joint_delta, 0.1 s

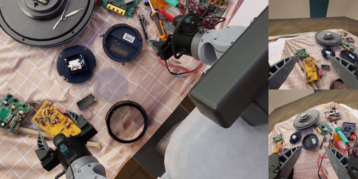R joints -117 -50 48 -100 53 -10 -28, 245 -151 157, 71 14 -69, -6 -96 -26, 60. L joints 132 -53 -68 -107 -27 -4 21, 265 198 208, 82 -11 -57, -13 -99 0, 83. Camera 87 112 1139, 11 -11 -99, -73 -68 0

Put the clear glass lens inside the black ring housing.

R535404508561613518543484
